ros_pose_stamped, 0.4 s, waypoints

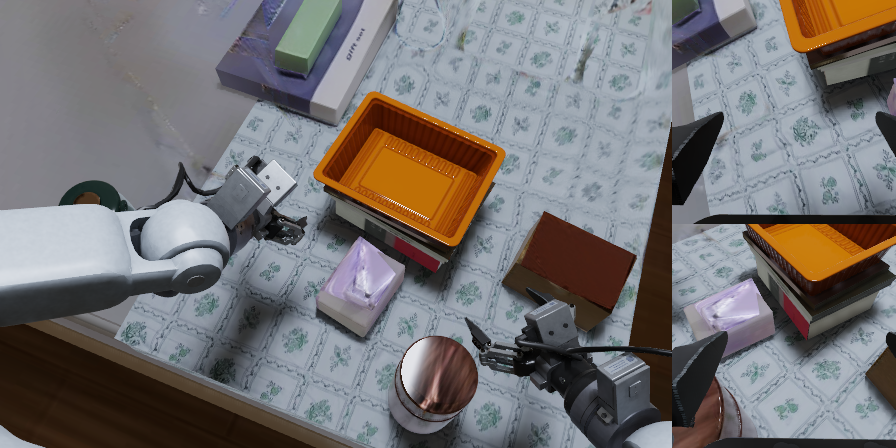R 430 -52 232, 58 63 -52, 74 -67 0, 98. L 487 299 210, 69 -5 -72, -34 -90 -27, 98. Camera 101 55 1010, 42 17 -89, 37 -93 0
right_pose: {position: {x: 0.4298, y: -0.0520, z: 0.2320}, orientation: {x: -0.797, y: -0.350, z: -0.450, w: 0.199}}
right_gripper: {position: 0.0984}
left_pose: {position: {x: 0.4871, y: 0.2986, z: 0.2099}, orientation: {x: -0.903, y: 0.214, z: -0.368, w: 0.060}}
left_gripper: {position: 0.0981}

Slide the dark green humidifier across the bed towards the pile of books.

right_pose: {position: {x: 0.4252, y: 0.0231, z: 0.2234}, orientation: {x: -0.755, y: -0.475, z: -0.382, w: 0.242}}
left_pose: {position: {x: 0.4196, y: 0.4446, z: 0.2103}, orientation: {x: -0.886, y: 0.254, z: -0.387, w: -0.018}}
left_gripper: {position: 0.0983}
